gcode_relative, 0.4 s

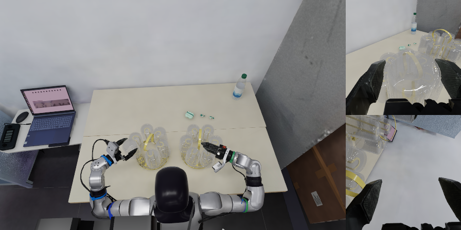R 237 -149 304, 51 86 -8, -23 22 95, 81. L 281 196 275, 66 -74 -17, -75 -67 0, 70. Camera -129 -6 1128, 55 -1 -83, -6 -100 -3

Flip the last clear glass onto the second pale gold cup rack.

T1 G91 G1 X0.0 Y0.0 Z0.0 A0.0 B0.0 C0.0 S81.8
T2 G91 G1 X0.3 Y-0.7 Z-22.0 A-0.8 B-0.2 C0.5 S55.2
